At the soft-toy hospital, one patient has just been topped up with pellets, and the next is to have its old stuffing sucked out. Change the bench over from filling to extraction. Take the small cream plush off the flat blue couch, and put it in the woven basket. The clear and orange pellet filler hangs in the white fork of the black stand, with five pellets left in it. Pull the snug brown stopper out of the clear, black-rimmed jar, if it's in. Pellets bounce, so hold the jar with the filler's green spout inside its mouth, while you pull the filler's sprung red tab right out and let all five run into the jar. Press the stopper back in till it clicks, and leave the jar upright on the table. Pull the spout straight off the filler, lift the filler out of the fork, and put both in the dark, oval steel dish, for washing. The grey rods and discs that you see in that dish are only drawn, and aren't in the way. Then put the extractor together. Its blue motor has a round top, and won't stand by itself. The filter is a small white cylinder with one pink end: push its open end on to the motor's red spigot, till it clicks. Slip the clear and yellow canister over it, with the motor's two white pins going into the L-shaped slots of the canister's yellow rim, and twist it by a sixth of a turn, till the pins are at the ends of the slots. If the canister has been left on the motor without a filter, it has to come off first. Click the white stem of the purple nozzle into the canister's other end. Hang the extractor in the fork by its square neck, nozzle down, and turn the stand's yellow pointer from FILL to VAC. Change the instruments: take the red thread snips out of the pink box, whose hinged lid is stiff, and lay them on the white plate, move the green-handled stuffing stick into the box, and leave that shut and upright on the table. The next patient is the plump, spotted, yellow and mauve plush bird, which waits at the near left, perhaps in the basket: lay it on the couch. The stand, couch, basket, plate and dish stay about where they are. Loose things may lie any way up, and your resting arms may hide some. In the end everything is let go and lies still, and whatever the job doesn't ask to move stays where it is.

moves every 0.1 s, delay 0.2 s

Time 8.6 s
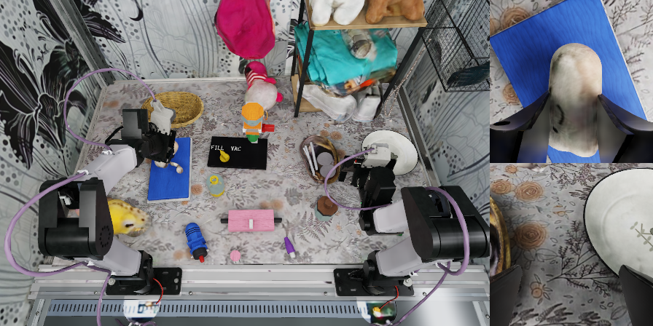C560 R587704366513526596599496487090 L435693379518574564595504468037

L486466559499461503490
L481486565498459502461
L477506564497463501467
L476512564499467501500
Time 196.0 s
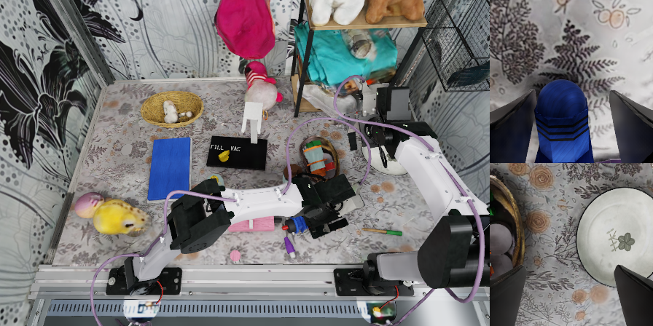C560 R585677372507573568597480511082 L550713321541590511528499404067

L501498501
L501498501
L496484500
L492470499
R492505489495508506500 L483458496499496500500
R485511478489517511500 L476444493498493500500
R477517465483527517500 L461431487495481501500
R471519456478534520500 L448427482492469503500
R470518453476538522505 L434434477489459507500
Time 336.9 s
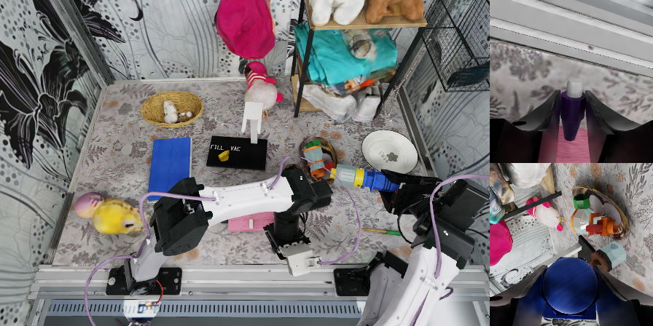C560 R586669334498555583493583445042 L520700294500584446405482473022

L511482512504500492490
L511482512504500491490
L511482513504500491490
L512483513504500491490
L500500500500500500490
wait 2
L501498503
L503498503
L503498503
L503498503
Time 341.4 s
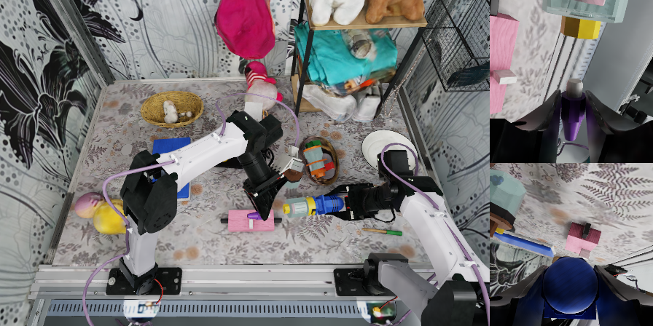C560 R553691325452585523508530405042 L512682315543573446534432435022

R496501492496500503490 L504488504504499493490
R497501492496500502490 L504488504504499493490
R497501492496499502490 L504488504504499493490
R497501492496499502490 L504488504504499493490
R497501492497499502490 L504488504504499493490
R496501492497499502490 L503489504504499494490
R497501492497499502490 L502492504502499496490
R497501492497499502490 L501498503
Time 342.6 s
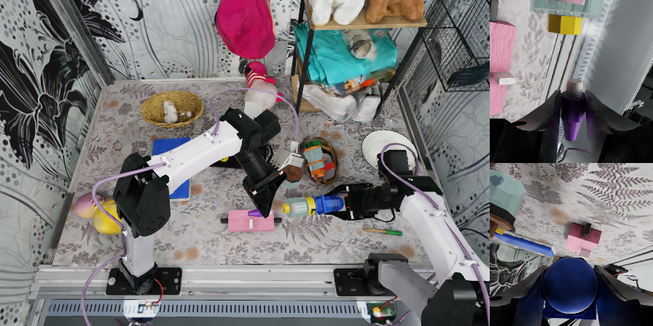C560 R553691325452585523508530405042 L513678316548572449531432433022

R497501492497500502490 L501503501
R498502493497500501490 L501503501
R499502494 L501503501
R499502495 L501503501
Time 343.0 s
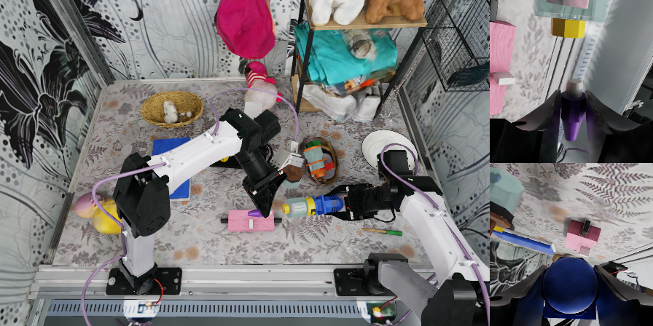C560 R553691324451584522508529405042 L513678316548572449531432433022

R499503496 L500503501
R499502496 L500503501
R500502496 L500503501
R500502497 L500502501
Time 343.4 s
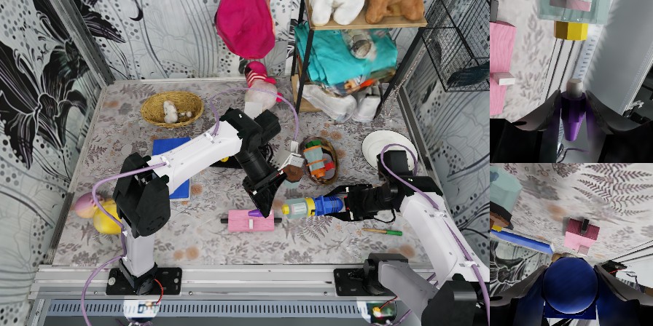C560 R553691324450584521508529405042 L513678316548572449531432433022

R500502497 L500502501
R500502497 L500502501
R500502497 L500502501
R500502497 L500502501
R500502497 L500502501
R500502497 L500502501
R500502498 L500502500
R500502498 L500502500
R500503498
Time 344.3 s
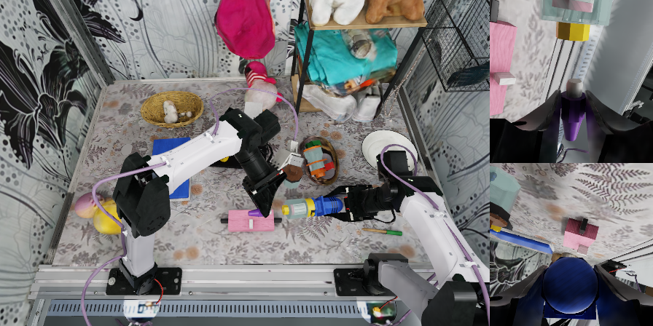C560 R553691324450584521508528404042 L513679316548572449531432434022

R500503498
R500502498
R500502498
R500502498
R500503499
R500503499
R500503499
R500502499 L506501501501501500490
R500502499 L512502503
R500502499 L517502504501501501490
L519500504
L517497502502502501490
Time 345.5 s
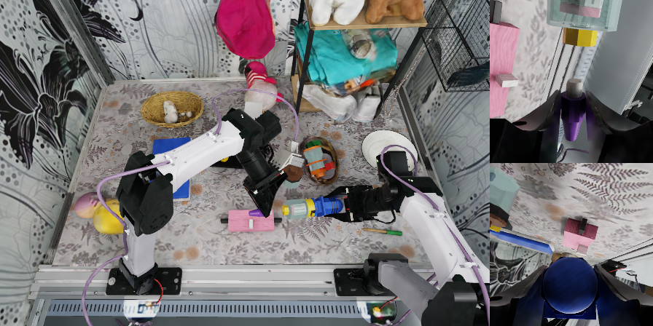C560 R552691323450584521508528404042 L514680317547572449532432434022

L514497499502502501490
L513497499502502501490
L509498498
L510498499
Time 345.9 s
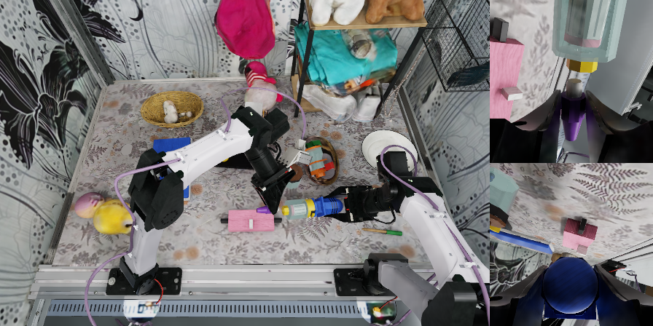C560 R552691323450584520508528404042 L518681319547572448532432434022

L510498499
L509498499
L507498498503501500490
L506498498503501500490
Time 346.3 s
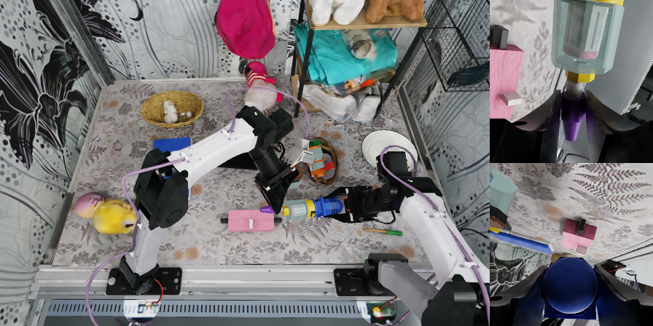C560 R552692323450584520508527404042 L520681319547572448532431435022

L506498498504501500490
L506498498504502499490
L506498498504502499490
L506498499504502499490
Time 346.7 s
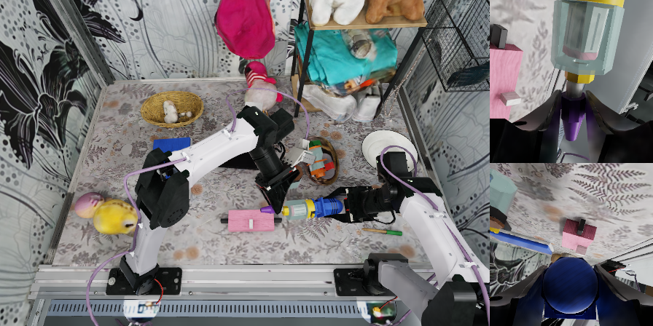C560 R553692323450585520508527404042 L520681319546572448533431435022

L505498499504502499490
L506498499504502499490
L506498499504502499490
L506498499504502499490
L506498499504502499490
L506498499504502499490
L505498499504502499490
L505499500503501499490
L503499501
L503499502
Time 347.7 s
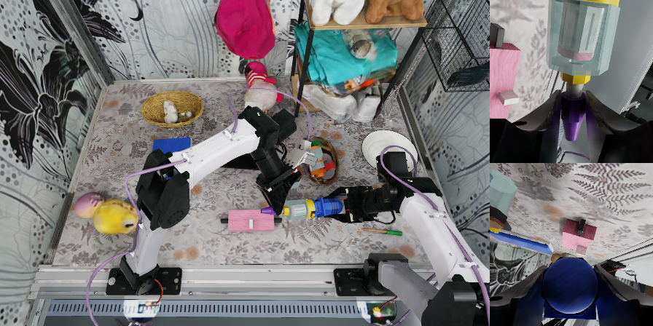C560 R553692323450585520508527404042 L521681318545573448533432434022

L503499503
L503499503
L502499503
L502499503
L502499503
L503499503
L503499503
L503503501
L504507499501498498490
L504506501
L502504501
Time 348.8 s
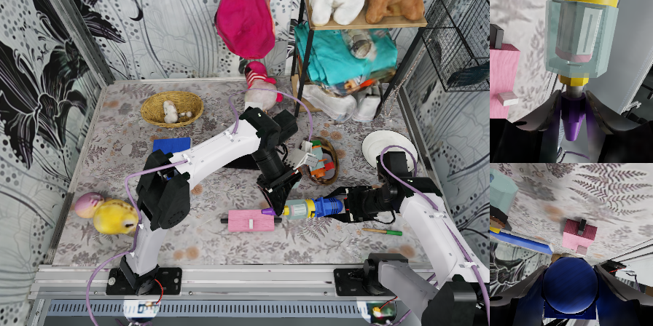C560 R552692323450584520508528404042 L521681318545573448533433434021

L499499501
L499497501
L499497499
L500496498
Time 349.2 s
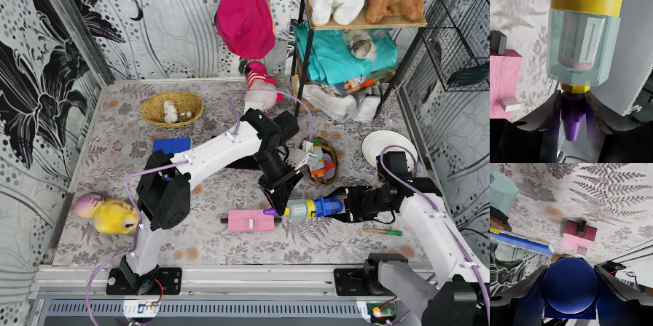C560 R553692323451585520508528404042 L522682318546573449533433434021

L500496497
L500497495
L499499495
L499501495
L498502496
L497503498
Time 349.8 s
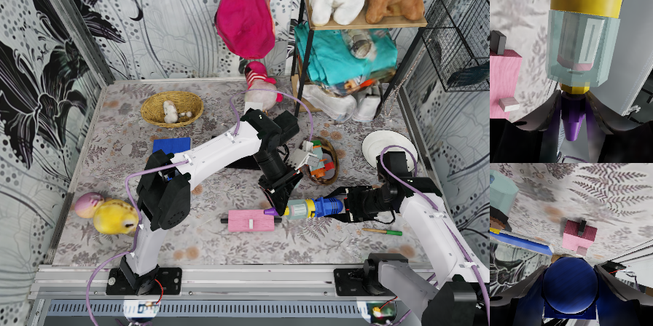C560 R553692323451585520508528404042 L522682318546573449534433434021

L497500498
R499499500 L498497498
R499498500 L498497498
R499499500 L498497498
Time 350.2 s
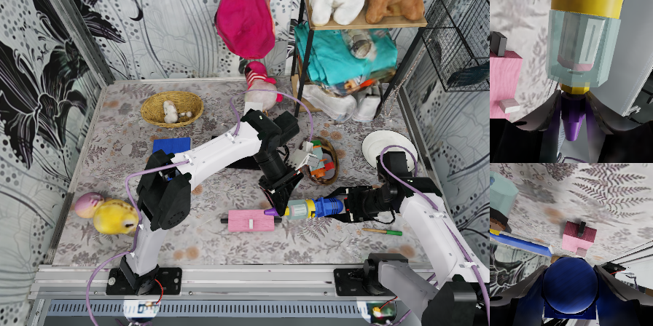C560 R553692323452585520508528404042 L523683318546573449534433434021

R498499500 L498497498
R499499500 L498497498
R499498500 L498497498
R499499500 L498497498
R499499500 L498498498
L498498498
L498499498
L498499499
L498499499
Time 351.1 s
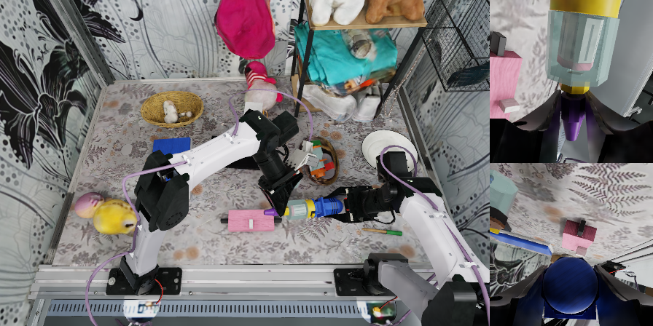C560 R553692323451585520508528404042 L522682318547573450533433433021

L498499499
L499500499
L499499499
L499499499
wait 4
L501500500
L503501500
R497498499500499502490 L507501502500500498490
R495496498500499503490 L510501504501501496490
R493495497500498505490 L512500505502501495490
R492493496499498506490 L515500506503501494490
R492493496499498506490 L515500507503501494490
R492493496499498506490 L515501507503501494490
R492493496500498506490 L515501507503501494490
R492493496499498506490 L515501507503501494490
R492493497499498506490 L515501507503501494490
R494495497500499504490 L512501505502500496490
R496496498500500503490 L509501504501500497490
R496496498 L509501504
R498497499500500502490 L506501503500500499490
R500499500500501500490 L503501501500500500490
L503501501
L503501501
L503501501
L503501501
L503501501
L503501501
L503501501
L503502501
L503502501
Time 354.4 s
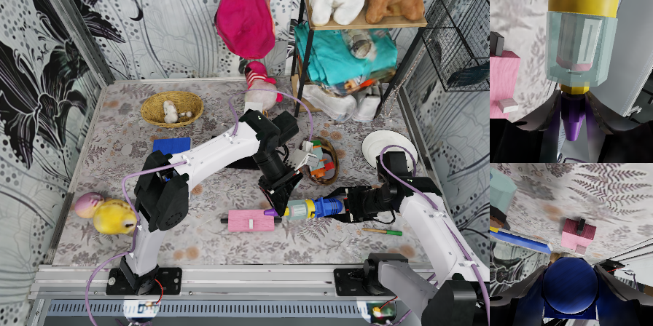C560 R552692323450584520509528404042 L522682317547573449533433434021

L503502501
L503502501
L503502501
L503502501
L503502501
L502501501
R500501499 L501500500
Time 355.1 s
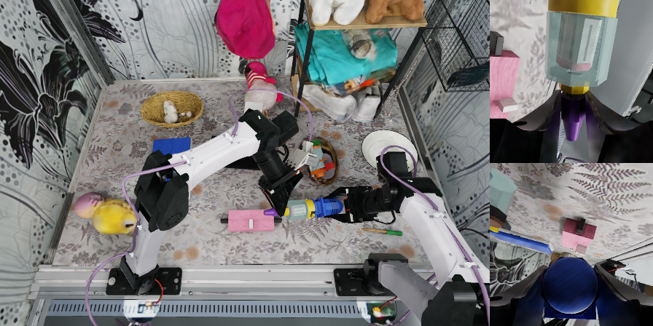C560 R552692323450584520508527404042 L522682317547573449533433434021

L501500500501500500514
L501500500501500500510
L501500500501500500509
R501502499 L497500499
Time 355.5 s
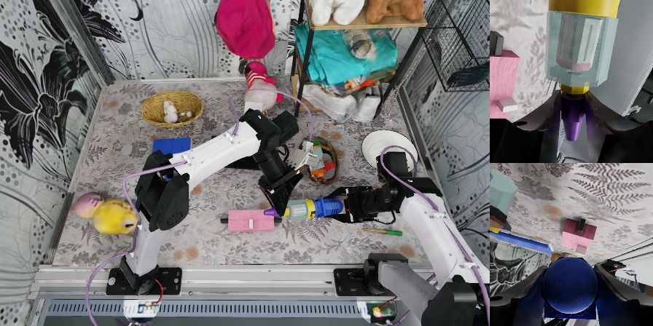C560 R552691323450584520507527404042 L523682318547572450532433433026

R502503499 L493501499499499503500
R502503499 L494501499499499503500
R502503499 L493501499499499503500
R502503499 L493501499499499503500
R501503499 L493501499499499503500
R501503499 L493501499499499503500
R501503499 L491501498499499503500
R501503499 L489500498499499503500
R501503499 L487500497499499503500
R501503500 L485499496499500503500
R501502500 L485499495498500503500
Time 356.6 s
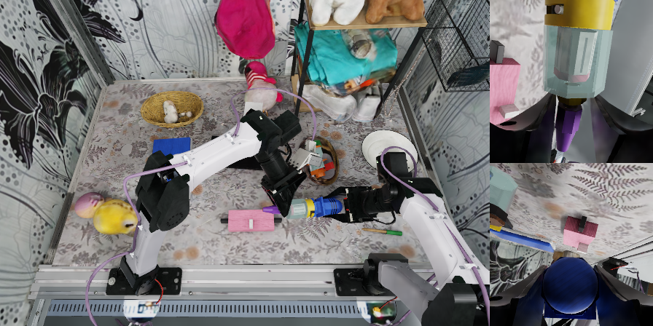C560 R552691323449584520506527404042 L524681318548572450530433432031

R502501501 L485498495
R501501501 L486498496
R501501501 L487498496
R501501501 L487497497
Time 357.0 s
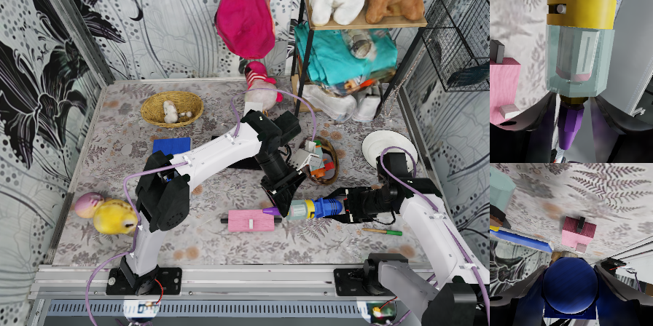C560 R552691323449584520507527404042 L524682317548572450530433432031

R501501501 L487497497
R501501501 L487497497
R501501501 L487497497
R501501501 L488497497
R501501501 L489496497
L491495498
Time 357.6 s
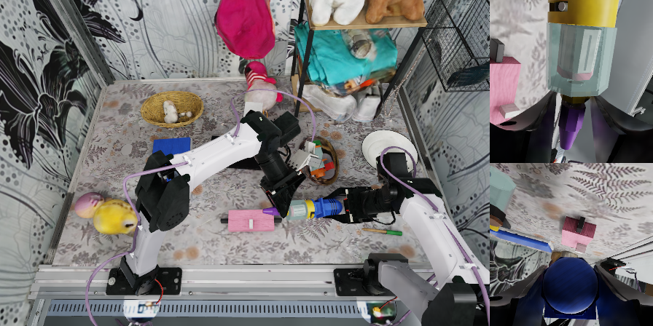C560 R552691323449584520508527404042 L523683317547572449531433433031

L493496498
L493497498
L494497498
L494497498
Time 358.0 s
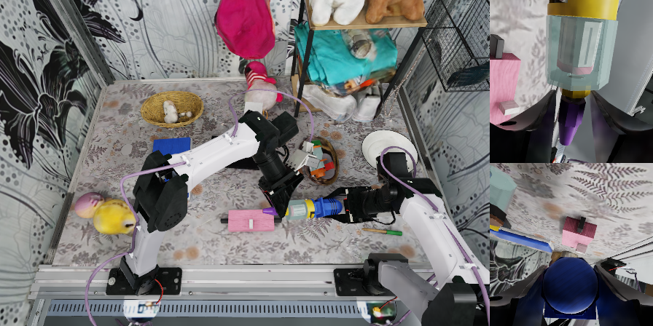C560 R552692323449584520508527404042 L522682317547572449530433432031

L494497498
L494497498
L494497498
L494497498
L495498499
L497499499
hold
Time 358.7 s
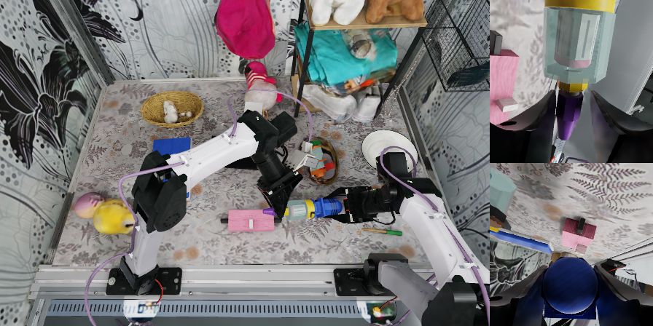C560 R552692323450584520508527404042 L521681317547572449531433433031

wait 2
L498501500500501499500
L496501501500503497500
L497500501500503497500
L499499501500502497500
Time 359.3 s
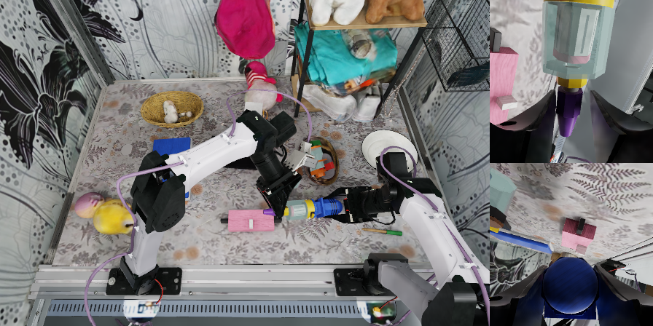C560 R552692323450584520508527404042 L521681316547572449531433433031

hold
hold
hold
hold
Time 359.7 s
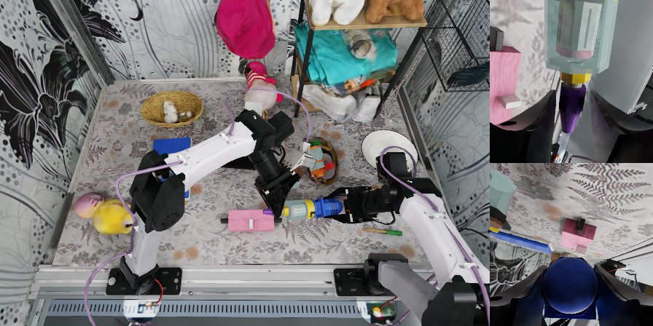C560 R552692323450584520508527404042 L520682317547572448529432432031

L501499500500501499469
L501500500500500499469
L501500500500500500480
L501500500500500500480
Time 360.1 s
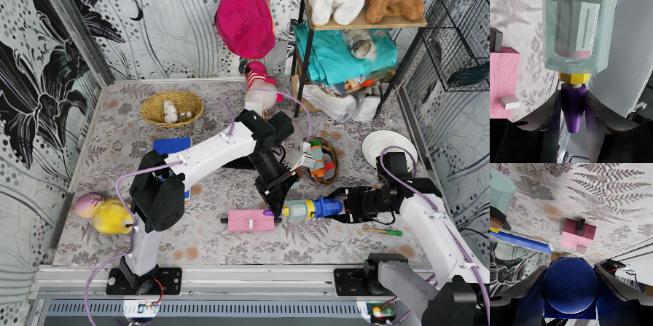C560 R552692323450584520508527404042 L520681317547571448528432432021

L501500501500500500480
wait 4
L502500500
L504501500501501499490
R498498499499500502490 L507501502502501497490
R496497498499499503490 L511500504503501495490
R494495497499498505490 L515501505503501494490
R492493496499498506490 L517500506504501493490
R492493496499498506490 L517500506504501493490
R493493496499498506490 L516500506504501494490
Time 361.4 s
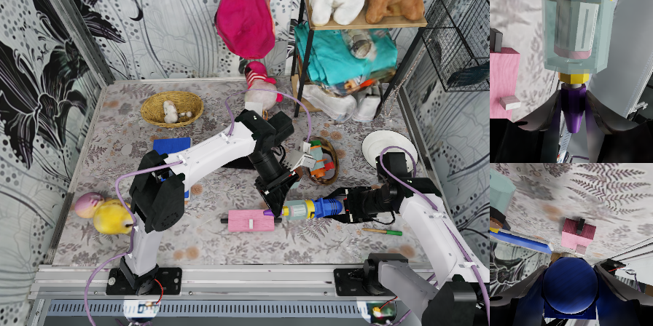C560 R552692323450584519508527404042 L520681317548571448527432432021

R493494496499498505490 L514501506504501494490
R493494496499498505490 L513501506503501495490
R494494496499498505490 L513501506503501495490
R494494496499498505490 L513501505504501495490
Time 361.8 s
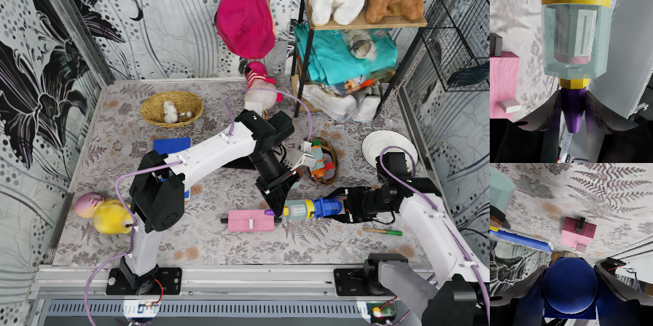C560 R552692323449584519508527404042 L521681317549570448526431432021

R496496497500499503490 L510501503503501497490
R498497498500499502490 L507502502502501499490
R500498499500500501490 L504502501501500500490
R501500500500500500490 L502502500500500501490
R503501501500501498490 L500502499500500502490
R505503502501501497490 L498502497499500503490
R505503501500501497490 L498502498499500503490
R504502501 L498502498500500503490
R504502501 L499502498500500503490
R504502501 L499502498500500503490
R504502501 L499502498500500503490
R504502501 L498502498500500503490
R504502501 L499502498500500503490
R504502501 L499502498500500503490
R504502501 L499502498500500503490
R503501501 L498502498500500503490
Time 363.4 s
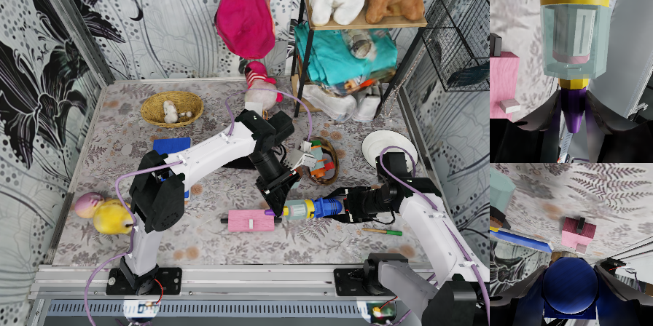C560 R552692323449584519508527404042 L521681317549570448526431432021

R502501501 L498502498500500503490
R502501501 L498502499500500503490
R502501501 L498502499500500503490
R502501501 L498502499
R502501501 L498502499
R502501501 L498502499
R502501501 L498502499
R502501501 L499502500
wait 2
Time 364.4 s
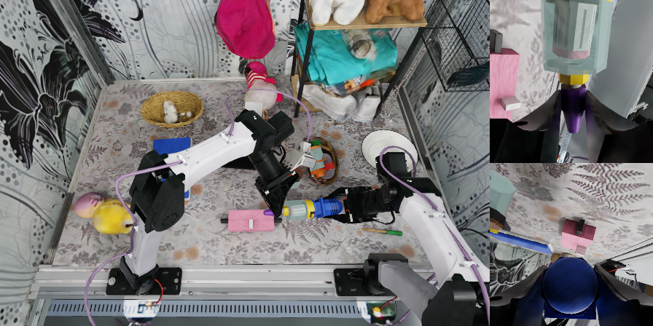C560 R552692323450585519508527404042 L520681317548571448527432432021

L504500501
R498498500 L506500503
R497496500 L506500503
R497496500 L506500503
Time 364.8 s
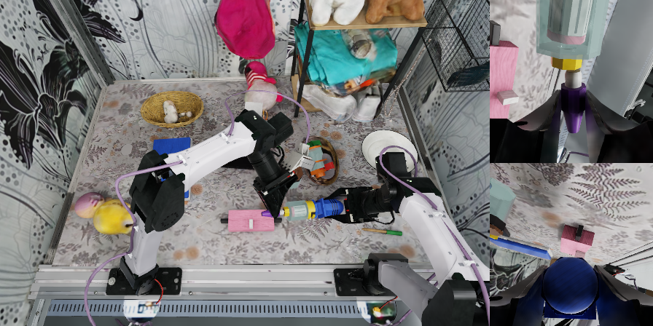C560 R553693323453586519508526404042 L519682316546572447529432433021

R497496500 L506500503
R496496499501499503490 L503499503
R496495499501499503490 L501498503501500497490
R496495499501499503490 L500498503501500497490
R495495499501499504490 L497497502502500496490
R495494499501499504490 L495496501502501496490
R495494499501499504490 L494496501502501496490
R495494499501499504490 L494496501502501496490
R494494498501499504490 L494497500501500497490
R494494498501499504490 L495498501
R495494499501499504490 L495499501
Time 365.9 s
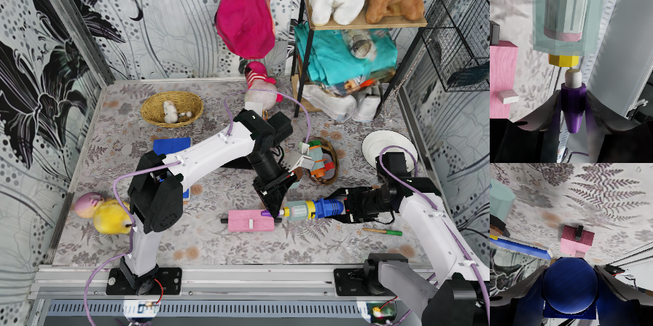C560 R553693323453586519508526404042 L518681316546572448528432432021

R495495499500499504490 L496499501
R495495499500499504490 L496499501
R495495499500499504490 L496499501
R495495499500499504490 L496499501
R495495499500499504490 L496499501
R495495499500499504490 L497499502
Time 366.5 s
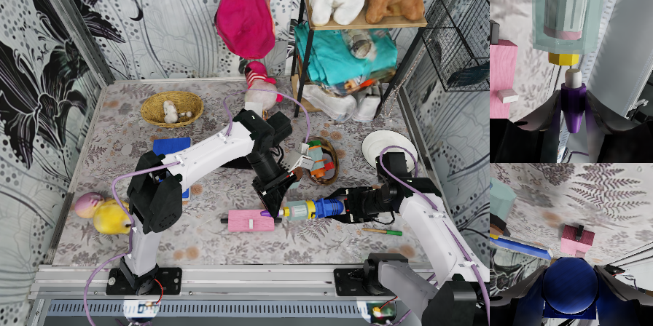C560 R553693323453586520508527404042 L518681316546572448528432432021

R495495499500499504490 L500498502501500497490
R495495499500499504490 L502499501
R495495499500499504490 L502500500
R495495499500499504490 L502500500
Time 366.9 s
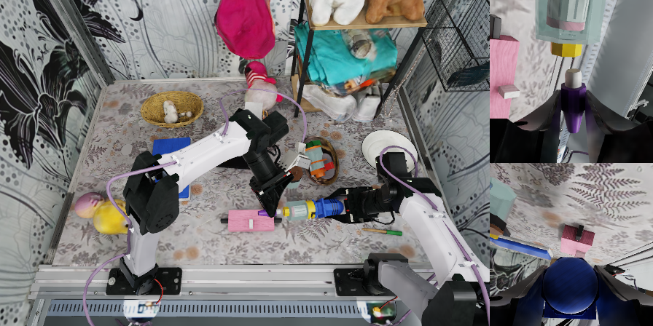C560 R553693323453586520508527404042 L517680316547572449528433431021

R496496499500499504490 L502500500
R497497499 L502499500
R498498499 L502499499
R499499499 L502499499
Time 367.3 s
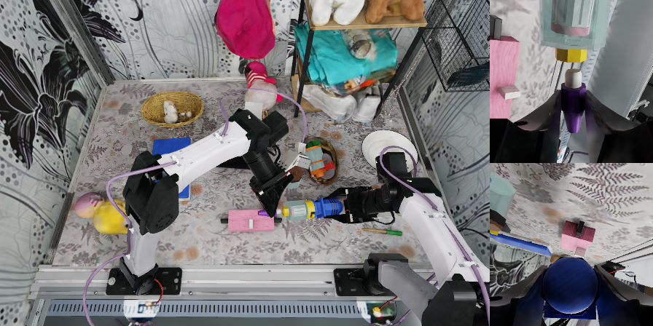C560 R553692323451585520508527404042 L517681316547572449528433431021

L502499500
L502500500
L502499500
L504501499
L506503499
L508503499
L510503499
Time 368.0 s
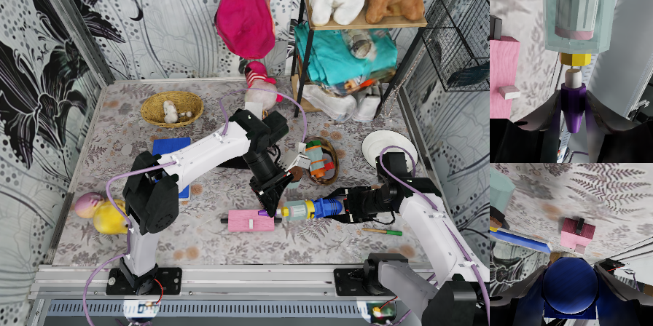C560 R552692323449584519509527404042 L517681317547572449527433431021

L509503498
L508503498
L507503499
L507503499
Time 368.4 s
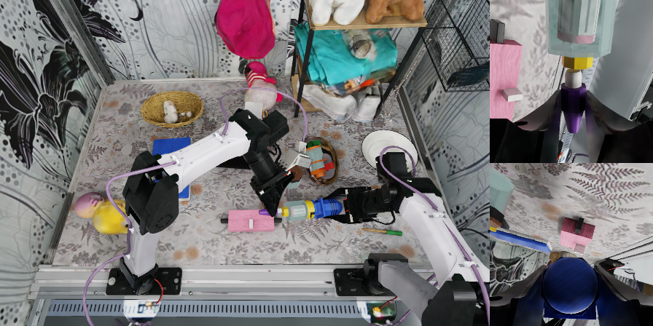C560 R552692322449584519508527404042 L517681317548572449527433430021

L507503499
L507503498
L507503499
L507503499
L506503499
L506503499
L506503499
L506503499
L506503499
L506503499
L505503499
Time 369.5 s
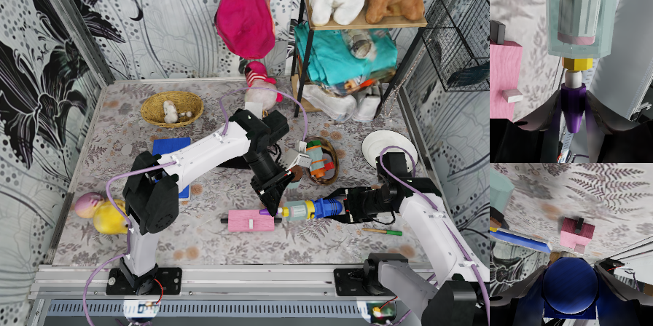C560 R552692322449584519508527404042 L518681317548572450527433431021

L504501500
L503499501
L503498502
L502499502
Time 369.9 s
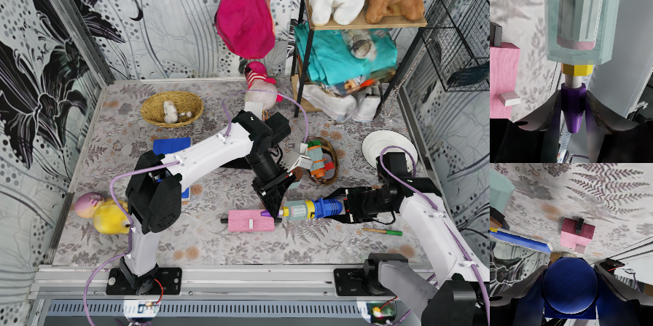C560 R552692323449584519508527404042 L518682316548571448528432432021

L502499502
hold
hold
hold
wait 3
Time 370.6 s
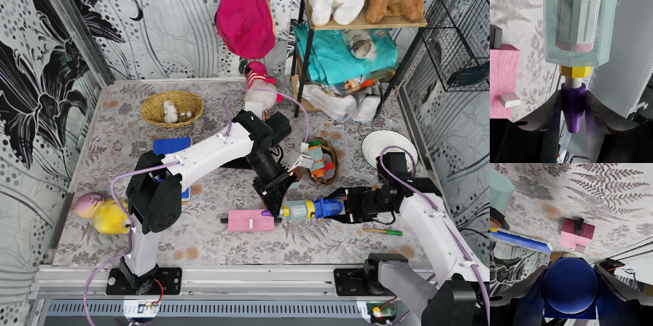C560 R552692323449584519508527404042 L519681317548571448527432432021

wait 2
L501501501
L503501500
L504501500
L506501500
R498499499500500501490 L507501501500500499490
R497498498500499502490 L509501502501500498490
